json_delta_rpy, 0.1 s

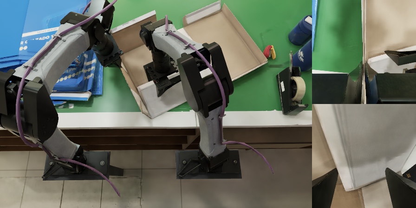R 281 -46 29, -21 -10 -97, -87 -43 24, 77. L 332 87 109, 25 -13 -96, 41 -88 23, 2. Camera -50 -43 796, 32 0 -95, -1 -100 0

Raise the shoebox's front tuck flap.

{"right": {"position": {"x": -2.6, "y": -1.4, "z": -0.2}, "rotation": {"roll": 0.1, "pitch": -0.1, "yaw": 0.0}, "grip": 0.89}, "left": {"position": {"x": 0.3, "y": 0.5, "z": 0.0}, "rotation": {"roll": 0.2, "pitch": -0.1, "yaw": 0.1}, "grip": 0.00}}
